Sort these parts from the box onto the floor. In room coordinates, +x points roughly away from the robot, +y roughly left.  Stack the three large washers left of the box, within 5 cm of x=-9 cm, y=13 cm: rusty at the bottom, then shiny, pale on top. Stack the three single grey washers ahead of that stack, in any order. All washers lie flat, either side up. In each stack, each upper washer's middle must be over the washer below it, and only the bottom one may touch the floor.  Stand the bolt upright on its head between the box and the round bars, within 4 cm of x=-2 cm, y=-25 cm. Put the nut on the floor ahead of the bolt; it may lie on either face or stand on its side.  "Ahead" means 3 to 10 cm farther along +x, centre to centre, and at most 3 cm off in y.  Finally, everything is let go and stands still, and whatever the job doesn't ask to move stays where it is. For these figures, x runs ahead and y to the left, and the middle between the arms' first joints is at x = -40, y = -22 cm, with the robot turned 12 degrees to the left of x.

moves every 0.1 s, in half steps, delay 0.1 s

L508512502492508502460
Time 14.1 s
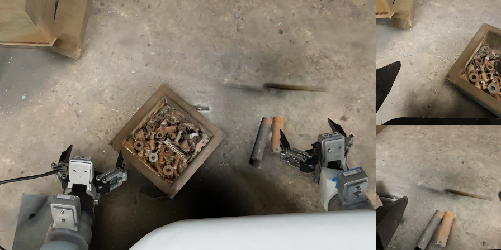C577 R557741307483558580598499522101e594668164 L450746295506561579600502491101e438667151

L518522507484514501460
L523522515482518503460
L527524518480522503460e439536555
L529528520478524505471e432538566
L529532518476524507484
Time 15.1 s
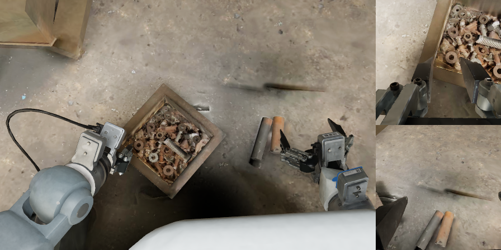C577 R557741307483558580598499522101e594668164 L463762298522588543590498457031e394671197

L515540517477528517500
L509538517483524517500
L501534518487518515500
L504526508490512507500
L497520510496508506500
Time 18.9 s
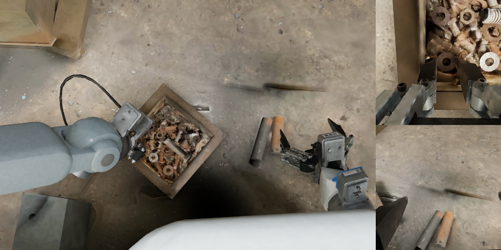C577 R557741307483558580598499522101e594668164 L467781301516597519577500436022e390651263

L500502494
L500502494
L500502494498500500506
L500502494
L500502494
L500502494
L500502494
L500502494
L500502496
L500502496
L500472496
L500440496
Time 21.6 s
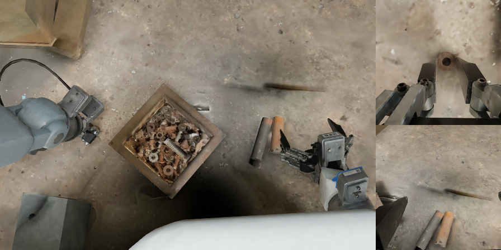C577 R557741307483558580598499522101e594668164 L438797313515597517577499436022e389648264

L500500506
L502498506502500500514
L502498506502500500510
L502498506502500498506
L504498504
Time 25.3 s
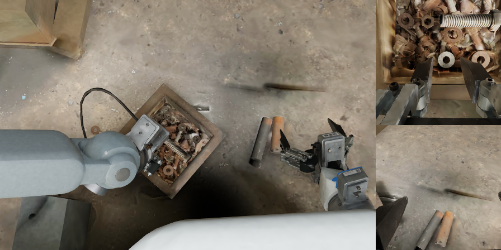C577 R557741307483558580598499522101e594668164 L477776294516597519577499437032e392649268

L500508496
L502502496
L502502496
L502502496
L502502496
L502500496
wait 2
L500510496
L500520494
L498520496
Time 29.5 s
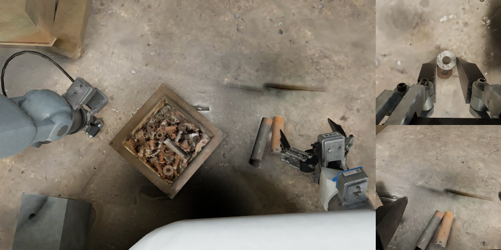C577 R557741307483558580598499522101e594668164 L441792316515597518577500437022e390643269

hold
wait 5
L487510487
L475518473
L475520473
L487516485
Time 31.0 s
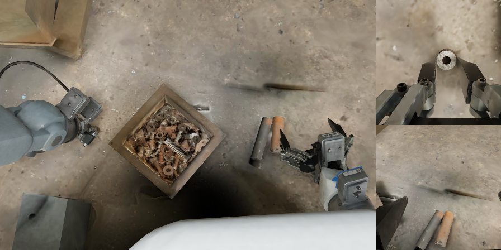C577 R557741307483558580598499522101e594668164 L437797312515597518577500437022e390645267

L504500500500500498512
L500500500500500500508
hold
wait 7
L500478500
L500458500
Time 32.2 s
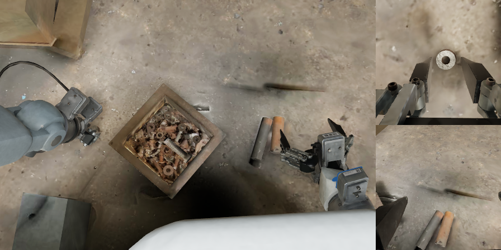C577 R557741307483558580598499522101e594668164 L437796312515597518577499436033e389644267

L508426500
L516406495
L547396481
L572396466
L609434448
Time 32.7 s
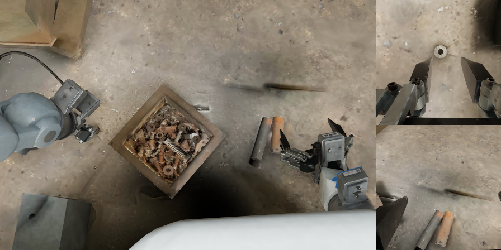C577 R557741307483558580598499522101e594668164 L440776310513597518578501437033e383635262

L626472439
L637496421496504496500
L632498423
L626498431e544564530
L620500431e550570529
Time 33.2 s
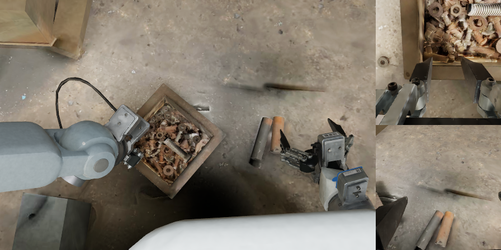C577 R557741307483558580598499522101e594668164 L469771295514597518577501437033e388641267

L591518445
L562532463
L523538485
L506536496
L498522500
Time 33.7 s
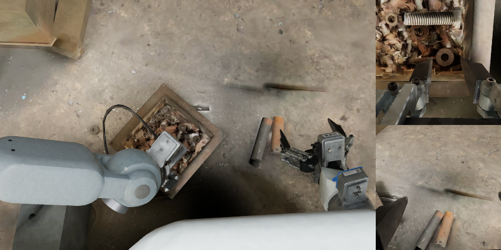C577 R557741307483558580598499522101e594668164 L486776286516597518577499436033e398654271

L500510498
L502502498
L502502498
L502502496
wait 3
L500512496
L500520496
L498520498
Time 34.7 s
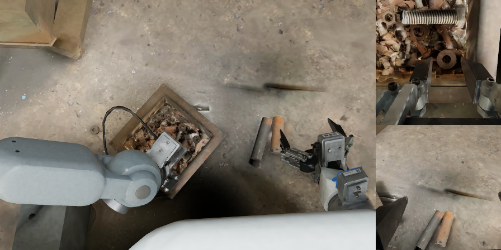C577 R557741307483558580598499522101e594668164 L486779285516597518577499436033e399655271

L500514500
L500508500
hold
L500502498500500500487
L500502498500500500487
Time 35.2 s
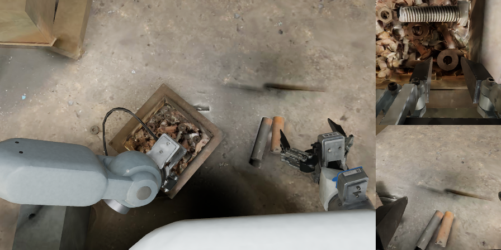C577 R557741307483558580598499522101e594668164 L485781286516597518577499436031e399656271

L500502496500500500491
hold
hold
hold
L500502496500500500506
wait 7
L500474496
L500446496
L487418511
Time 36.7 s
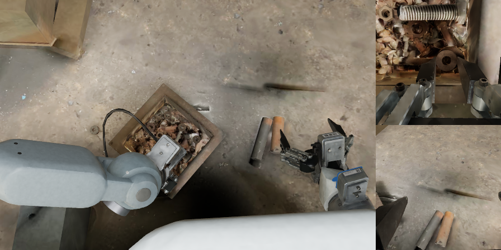C577 R557741307483558580598499522101e594668164 L485779285515597518577500436024e398654271

L474404527
L441434553
L418468570
L394490578
L390498578
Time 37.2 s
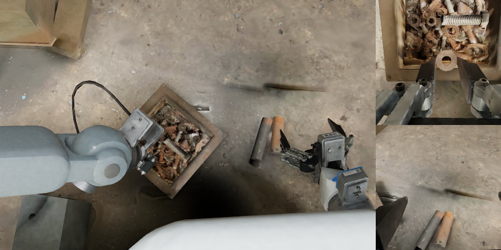C577 R557741307483558580598499522101e594668164 L472764294517597517576498436024e387640266

L390502578e475448481
L390502578e483452487
L402536569
L415570557
L442594531
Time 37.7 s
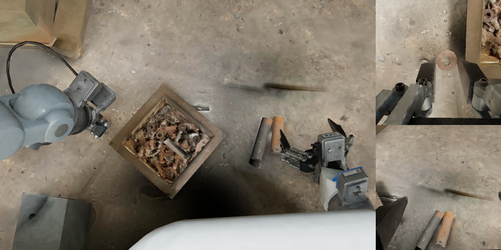C577 R557741307483558580598499522101e594668164 L448769312517597518577499436024e383632262

L463602518
L480586507
L480566505
L484546507
L490536503
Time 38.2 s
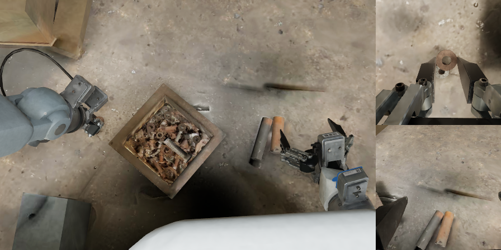C577 R557741307483558580598499522101e594668164 L441789316516597518577499436024e389641268

L494518502
L498506500
hold
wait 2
L489508485
L476516469
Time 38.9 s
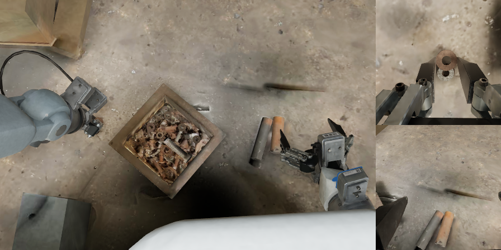C577 R557741307483558580598499522101e594668164 L441792317516597519577500436024e390643269

L474520470
L485518483
L498510498
L500506500
hold
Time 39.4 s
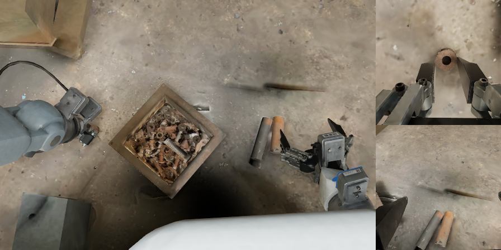C577 R557741307483558580598499522101e594668164 L437796312515597518577500436024e390644267

hold
L500500502500500500514
L500500500500500500509
L500500500500500500506
hold
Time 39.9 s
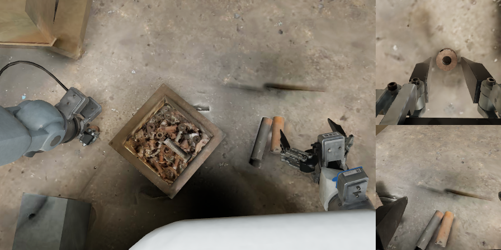C577 R557741307483558580598499522101e594668164 L437796312515597518577500436033e390644267

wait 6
L500480500500502500491
L502462500500506500491
L506436502502524496494
L512420499504540494500
L518414499506544492500
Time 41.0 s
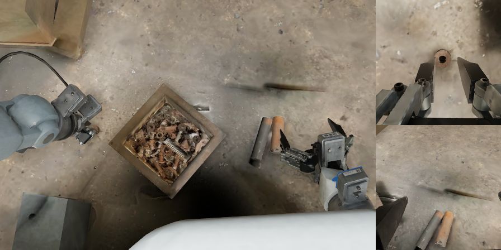C577 R557741307483558580598499522101e594668164 L438787312519597517568499427026e387639266

L530414498506546492500e473448474
L552432495504546492500e487468489
L574450494505544490500
L590472495505546488500
L591490489503548490500
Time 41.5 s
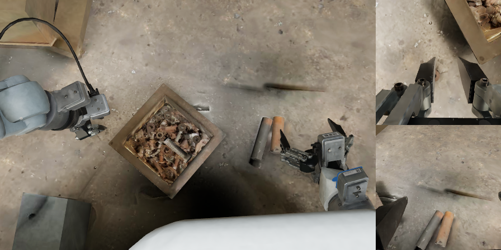C577 R557741307483558580598499522101e594668164 L451771311532594510531500405025e384629265

L587498489500548492500
L585500493500548492500
L582506495500548492500e544526546
L580512494500546492500e550534545
L556530499500524494500
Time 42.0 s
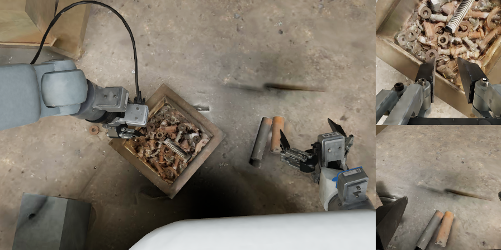C577 R557741307483558580598499522101e594668164 L474771307541591493485499401025e394632278

L530546504500508498500
L504548500
L500538502
L496520504
L498506504
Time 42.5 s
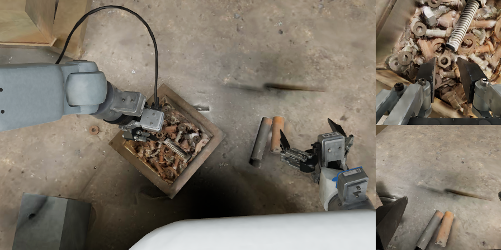C577 R557741307483558580598499522101e594668164 L480780307542590489478499402025e402640283

L500500504
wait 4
L502510502
L504522502
L502522498
L498518500
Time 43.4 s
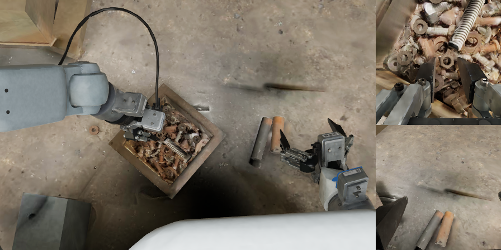C577 R557741307483558580598499522101e594668164 L480783307542590490478499403025e403641284

L498510502
L500506500
L502502500500500500485
L502500498500500500485
L500500498500500500490
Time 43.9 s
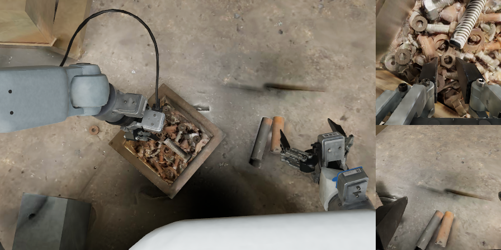C577 R557741307483558580598499522101e594668164 L480785307542590490478499402019e404643284

L500500498500498500494
L500500498500498500494
L500500496500500500494
L500500496500500500504
hold
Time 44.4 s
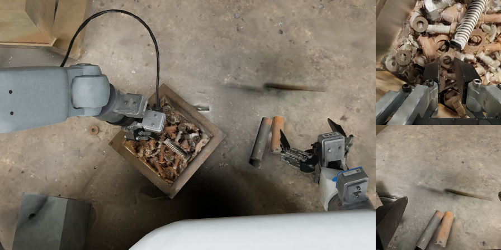C577 R557741307483558580598499522101e594668164 L481785307542590490478500402016e404643284

hold
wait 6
L498472502
L500444502
L531426516500498500500
L565424524500496498500
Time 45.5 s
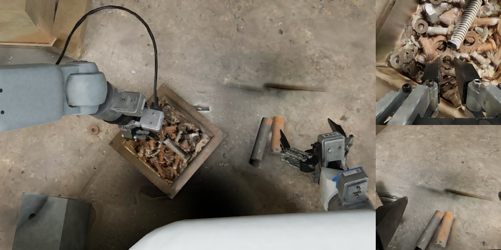C577 R557741307483558580598499522101e594668164 L480779308541591491479499402016e402640283

L602450536500478496500
L620480545500460498500e530548508
L628496537500456498500e542572506
L630496537498456496500
L626502539498456498500
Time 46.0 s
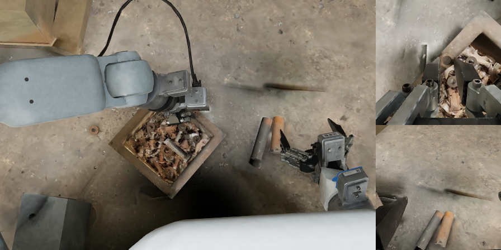C577 R557741307483558580598499522101e594668164 L505771318542591504509500400016e409646286

L622512547500454498500
L606546538500470498500
L590578531500484498500
L556588529500492502500
L537584522e584534505
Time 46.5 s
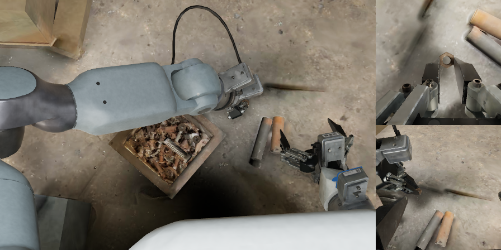C577 R557741307483558580598499522101e594668164 L533781327541590515535499406016e429664287

L517568517
L504558508
L498542506
L500530502
L500518500
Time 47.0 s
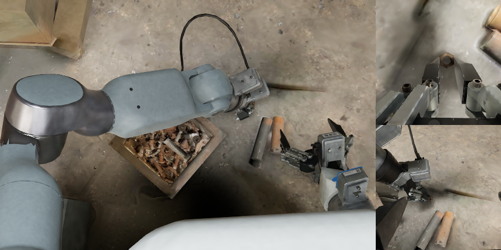C577 R557741307483558580598499522101e594668164 L537795330540590515537500407016e442670287

L502510498
L502506500
L504502498
L502502498500500498514
L504500498500500498513
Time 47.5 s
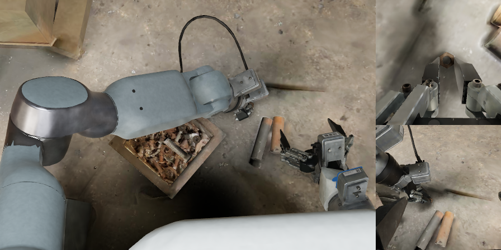C577 R557741307483558580598499522101e594668164 L537797330540590516537500407017e443671287

L500502498500500500509
hold
hold
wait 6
L500480500
L500460500500498500500
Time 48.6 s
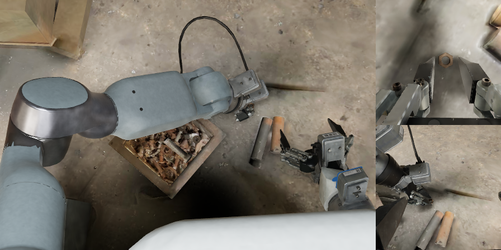C577 R557741307483558580598499522101e594668164 L537797329540590515537500407028e442671286

L492432504500482500500
L484412501498468502500
L472400490498460500500
L465392484498456498500
L439418475496454498500e424500462
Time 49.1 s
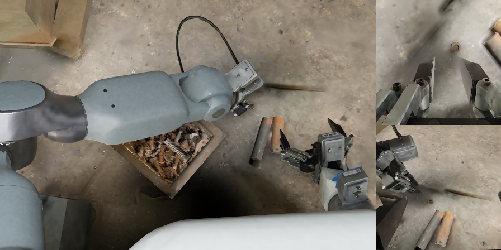C577 R557741307483558580598499522101e594668164 L528779330531592525560501420028e429669283

L423438476496454498500e428492464
L403468477496454502500
L401484479498454500500
L399496474496452500500
L393498476494452500500e444490455
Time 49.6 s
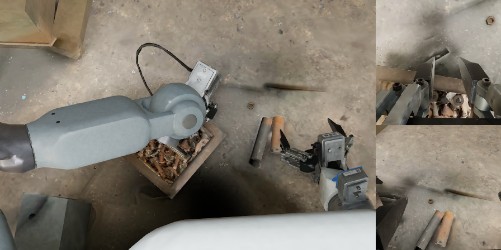C577 R557741307483558580598499522101e594668164 L503770324516593532589500454028e411670271

L411518481496456500500e460494464
L419540487498460502500
L459558486496478500500
L480560499498494500500
L498548504
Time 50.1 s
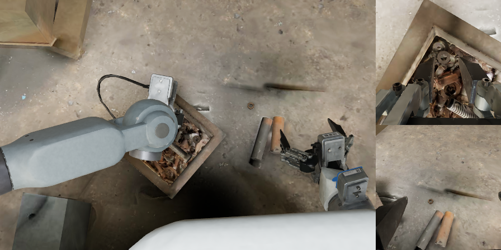C577 R557741307483558580598499522101e594668164 L485778320506594533599500483028e404671262

L500540498
L502520500e509514490
L502506500e504510492
L504498504
L504498506
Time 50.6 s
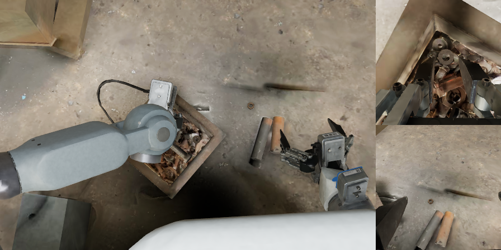C577 R557741307483558580598499522101e594668164 L484785320506594532599500483028e406674260

L504498504
L504498504
L504498504
L504498504
L504498504
L504498504
L504498502
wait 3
L500508502
L500520502
L496520500
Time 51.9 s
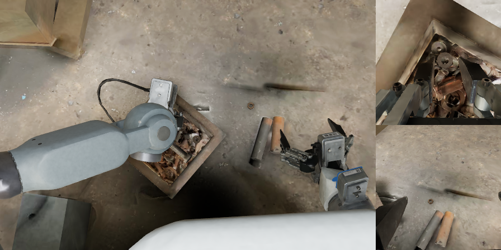C577 R557741307483558580598499522101e594668164 L485785321507594533599499483028e406674261

L496516498
L498508498
L500504496
L500504496500500500487
L500504496500500500487
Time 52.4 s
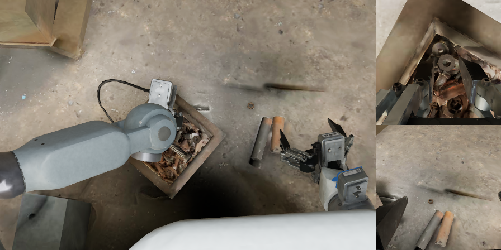C577 R557741307483558580598499522101e594668164 L484787321506594533599499483026e407675261

L500504496500500500491
L498504496
L498504496
L498504496
L498504496500500500507
L498504496
L498502494
L498502494
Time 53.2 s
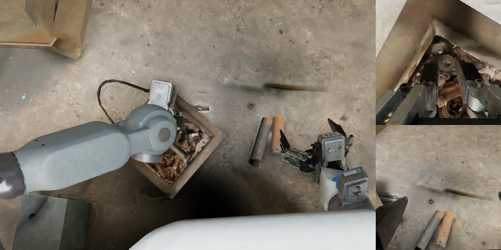C577 R557741307483558580598499522101e594668164 L485788322507594534599499483019e407675260

L498504494
L498504494
L498502494
L498502494
L498474494
L498444494
L484408507
L469386514
L425420524
L394462526
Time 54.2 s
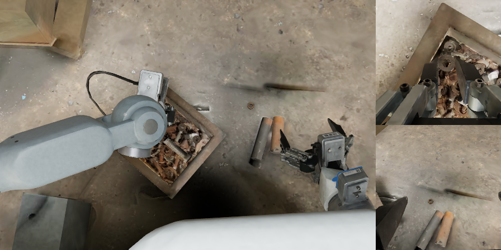C577 R557741307483558580598499522101e594668164 L479771321507594533599499483019e398668258

L364494525e436448454
L368504527e448454457
L387546522
L399582516
L426600504
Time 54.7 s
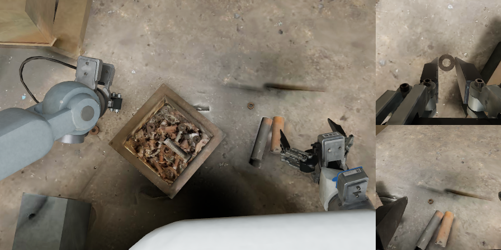C577 R557741307483558580598499522101e594668164 L450774328508594534598498482019e387657250

L440598503
L468578502
L474560499
L488542499
L494532498
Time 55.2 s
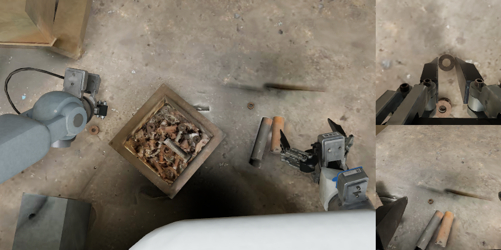C577 R557741307483558580598499522101e594668164 L441793329507594534599499483019e390662251

L498518500
L496512498
L498506500
hold
L502502498500500500514
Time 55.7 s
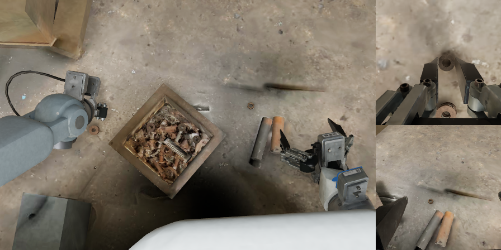C577 R557741307483558580598499522101e594668164 L440797329506594533599499483019e392664252

L500500498500500500510
L500500498498500502506
hold
hold
hold
